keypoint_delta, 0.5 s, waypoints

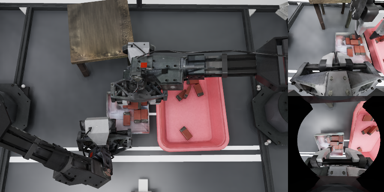R -11 697 194, 0 100 -7, 100 1 3, 48. L -110 741 140, -4 66 75, 100 0 6, 2. Camera 795, 1 96 29, 100 -1 0

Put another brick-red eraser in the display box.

R643509420523500484478500542 L500500500496500500505500500
